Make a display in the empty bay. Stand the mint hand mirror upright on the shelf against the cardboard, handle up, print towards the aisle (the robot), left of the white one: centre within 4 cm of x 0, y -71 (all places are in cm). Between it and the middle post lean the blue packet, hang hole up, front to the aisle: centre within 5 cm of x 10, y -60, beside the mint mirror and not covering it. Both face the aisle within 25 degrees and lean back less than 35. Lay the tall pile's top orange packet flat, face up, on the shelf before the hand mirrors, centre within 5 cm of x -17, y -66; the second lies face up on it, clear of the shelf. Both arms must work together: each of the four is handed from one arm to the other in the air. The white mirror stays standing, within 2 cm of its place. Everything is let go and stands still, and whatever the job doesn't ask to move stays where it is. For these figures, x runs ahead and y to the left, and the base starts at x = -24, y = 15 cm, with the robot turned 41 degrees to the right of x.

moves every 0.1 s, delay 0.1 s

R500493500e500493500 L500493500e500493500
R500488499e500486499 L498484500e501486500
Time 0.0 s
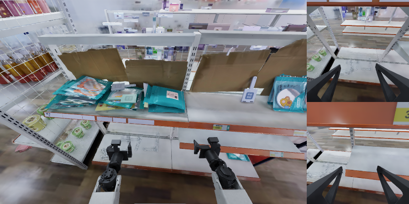C545 R577654323499538593600500501090e573641164 L456658322500539592600500500089e462640163 E500544

R500482499e500479499 L498477501e501480500
R500479499e500476499 L499475501e501477500
R500478499e500476499 L500474500e501476500
R500478499e500476499 L499474500e501476500
R500479499e500476499 L499475500e501476500
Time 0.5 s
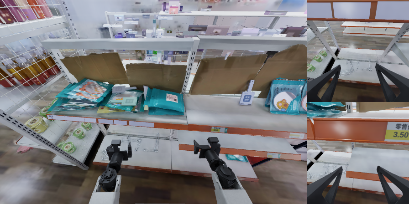C544 R577653329498538593600500502090e574641171 L455657327499539592600500501089e463640169 E500544

R501479499e499476499 L499475500e501476500
R501478499e499476499 L499475500e501476500
R500478499e500476499 L499474501e501476500
R500479499e500476499 L499474501e501476500
R500478499e500476499 L499475500e501476500
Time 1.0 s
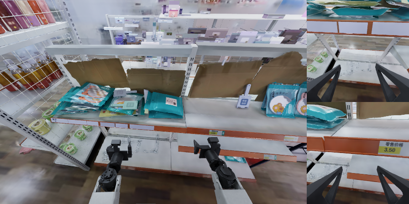C544 R573652326498538593600500502090e571640167 L451656323499539592600500501089e460639165 E500544

R500478499e500476499 L499475500e501476500
R500479499e500476499 L500475500e501476500
R500478499e500476499 L500476500e500476500
R500478499e500476499 L499476500e500476500
R500479499e500476499 L499475500e501476500
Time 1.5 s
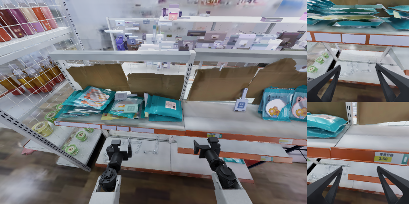C545 R577654324498538593600500502090e574642166 L455658322499539592600500501089e463641164 E500544

R501478499e499476499 L499475500e501476500
R501478499e499476499 L499475500e501476500
R500478499e500476499 L499475500e500476500
R500478499e500476499 L500475500e501476500
R500478499e500476499 L500476500e500476500
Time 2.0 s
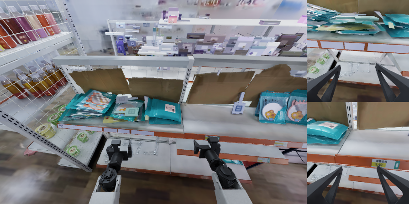C544 R574653326498538593600500502090e571642167 L452658323499539592600500501089e461641165 E500544

R500478499e500476499 L499476500e500476500
R500478499e500476499 L499475500e500476500
R500478499e500476499 L499475500e501476500
R500478499e500476499 L500476500e501476500
R500477499e500476500 L500476500e501476500
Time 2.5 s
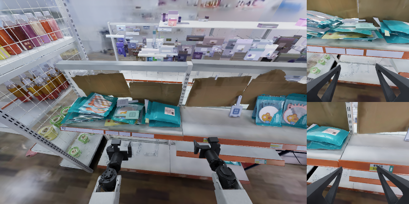C544 R573650321498538593600500502090e569638162 L451654319500539592600500501089e459637160 E500544

R500477500e500476500 L499476500e500476500
R501477500e500476500 L499475500e500476500
R501476500e500476500 L500475500e500476500
R500480500e500480500 L500480500e501480500
R500487500e500487500 L499487500e501487500
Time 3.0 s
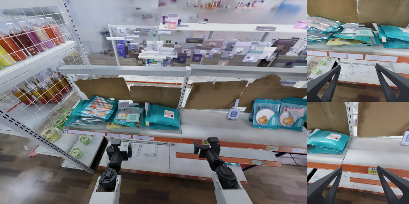C545 R572656324500538593600500500090e566645165 L451660324501539592600500499089e456644165 E500544

R500494500e500492500 L499494500e500493500
R500498500e499494500 L500497500e500495500
Re499495500 L499497500e500495500
Re500495500 L499497500e501495500
L499497500
R500498500 L500497500
R500498500 L500497500
R500498500 L500497500
R500498500 L500497500
R500497500 L500498500
R499497500 L500498500
R500498500 L500498500
L500498500
R500498500 L500498500
R500498500 L500498500
R500497500 L500498501
R500497500 L500498501
R500498500 L500498500
L500498500
R500498500 L500498500
R500497500 L500498500
R500498500 L500498500
R500498500 L500498500
R500498500 L500497500
R500498500 L500497500
R500498500 L500498500
R500497500
R500497500 L500498500
R500498500 L500497500
R500498500 L500497500 B505500498
R500498500 L500498500 B510500498
R500498500 B515500499
R500498500 L500498500 B518499498
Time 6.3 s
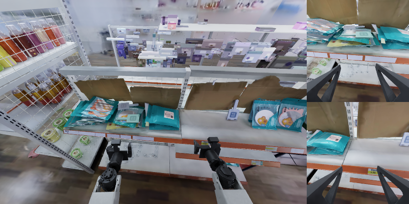C545 R572657325500538592600500500090e566645166 L451661324501539592600500499089e456644166 E500544

R500498500 L500497500 B520499498
R500497500 L500498500 B520499498
R500497500 B520499498
R500498500 L500498500 B520499499
R500498500 L500498500 B520499499
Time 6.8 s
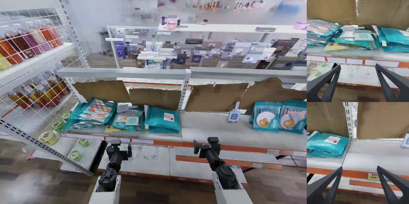C544 R574655326499538592600500501090e570644167 L452660324500539592600500500089e459643166 E500544

R500498500 L500498500 B520499498
R500497500 L500497500 B520499498
R500498500 L500497500 B520499498
B520498498
R500498500 B520498499
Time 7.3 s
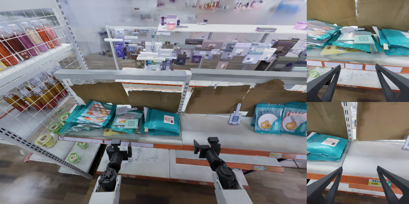C544 R574654327498538592600500502090e571642168 L453658325499539592600500501089e461641167 E500544

R500498500 B520498498
R500497500 B520498498
R500498500 B520498498
R500498500 B520498499
R500498500 B520498499
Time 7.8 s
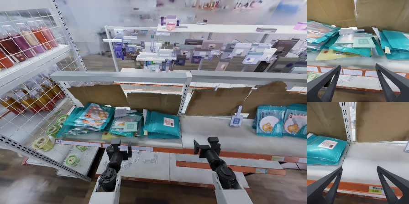C545 R576657324498538592600500502090e573646165 L455661322500539592600500501089e463645164 E500544

R500498500 B521499498
R500498500 B521499498
R500497500 B521499498
R500497500 L500498500 B520498498
R500498500 B520498498
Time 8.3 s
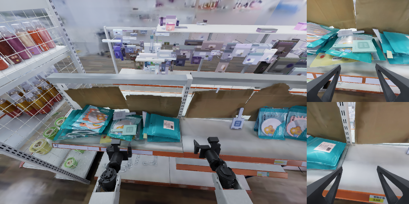C545 R577655328498538592600500502090e574644169 L456659326499539592600500501089e464643167 E500544

R500498500 L500498500 B520498498
R500498500 L500498500 B520498499
R500497500 L500498500 B520498499
R500498500 L500497500 B520498498
R500498500 L500497500 B520499498
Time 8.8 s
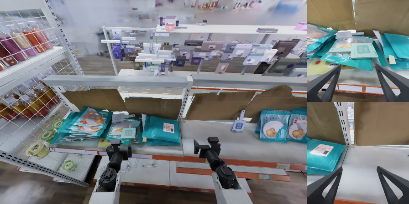C545 R577652326498538592600500502090e573641168 L455656324499539592600500501089e463640166 E500544

R500498500 B520499498
R500498500 L500498500 B520499498
R500498500 L500498500 B520498499
R500497500 L500498500 B520498499
R500498500 L500498500 B520498498
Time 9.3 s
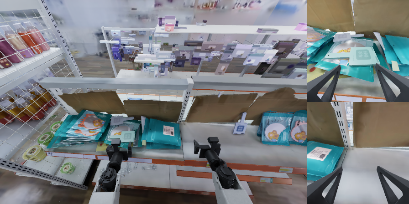C544 R573656328499538592600500501090e568644169 L451660327500539592600500500089e458643168 E500544

R500498500 L500497500 B516498499
R500498500 L500498500 B511499499
R500497500 L500498500 B506499499
R500498500 L500498500
R500498500 L500497500
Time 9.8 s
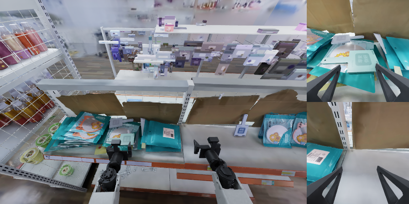C544 R573658325498538592600500502090e570647166 L451663322499539592600500501089e459646164 E500544

R500498500 L500498500
R500498500 L499497501e499498500
R500497500 L498496503501500499500e496499502
R500497500 L496494505502499497500e492499503
R500498500 L494492508503498495500e488500506
R500498500 L491489511504498494500e483501508
R500498500 L488488514505498493500e479501510
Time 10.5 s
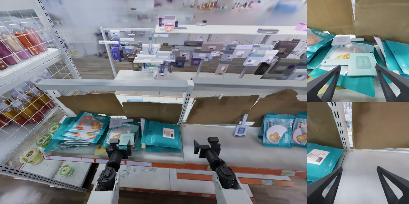C544 R573658325498538592600500502090e570647166 L450660324500536593600493503089e455647166 E500544

R500498500 L485488515505497492500e475501512
R500498500 L482487517505496490500e472501514
R500497500 L480485518505495489500e469501515
R500497500 L476484520505495489500e467500517
L474484520505494488500e465499519
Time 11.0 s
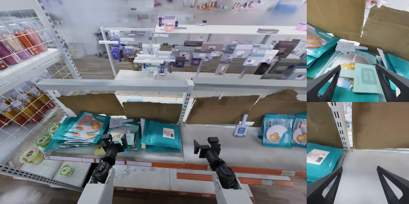C544 R573658325498538592600500502090e570647166 L442655332499528596596473509089e443648172 E500544

R500498500 L470484521504493487500e463497520
R500498500 L469485521503493486500e462496521
R500498500 L467485522502493485500e462494523
R500498500 L465485521501492485500e461493523
R500498500 L465485521500492485500e461491524
